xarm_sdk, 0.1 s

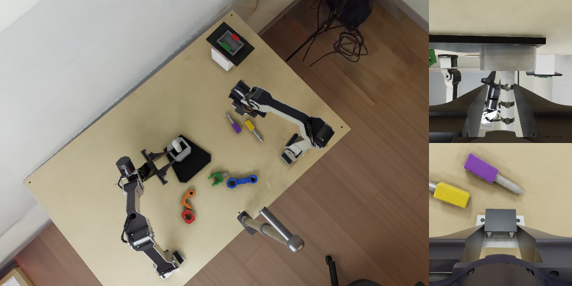R 282 -299 74, 23 3 -97, 91 34 23, 40. L 324 63 70, -10 -96 -28, 99 -10 1, 37. Camera 44 72 1495, 14 -13 -98, -66 -75 0
right.set_servo_cartesian([282.2, -298.5, 73.5, 167.0, 3.1, 109.9])
right.set_gripper_position(387)
left.set_servo_cartesian([324.2, 63.3, 70.1, 178.8, 73.7, 83.0])
left.set_gripper_position(362)

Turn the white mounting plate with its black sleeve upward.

right.set_servo_cartesian([294.9, -309.2, 73.6, 166.2, -5.5, 105.4])
right.set_gripper_position(244)
left.set_servo_cartesian([324.2, 63.3, 70.1, 178.9, 73.7, 83.2])
left.set_gripper_position(369)
